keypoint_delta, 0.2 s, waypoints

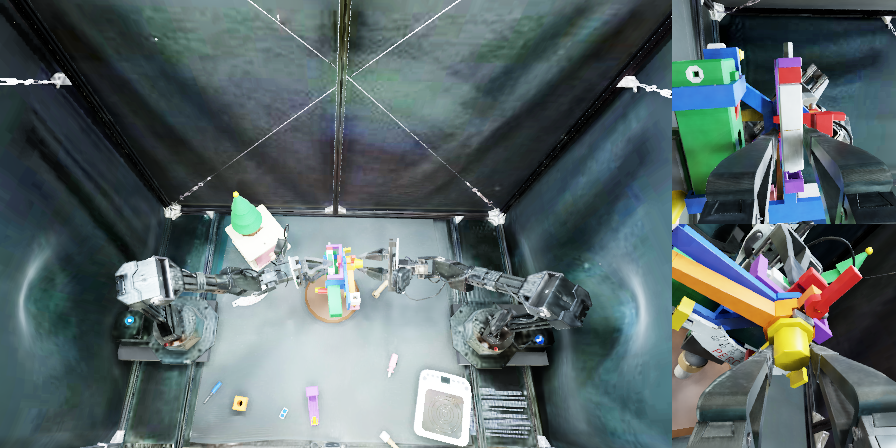R 92 1028 374, -98 16 9, -4 -67 74, 25. L 3 1027 366, 95 -3 30, -5 -100 4, 15. Camera 1256, 2 90 44, 100 -2 0

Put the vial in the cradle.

R500500500499483519501517481 L499502502503511495501481496
